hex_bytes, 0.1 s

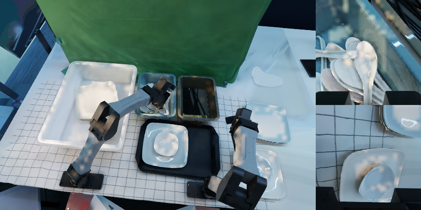R 429 831 240, 50 87 -2, 87 -50 0, 28. L 37 922 541, 31 85 43, 80 0 -60, 11. Camera 966, 2 86 51, 100 -3 0

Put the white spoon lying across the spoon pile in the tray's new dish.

800800800800800800A098097FE7F6800800800FAC
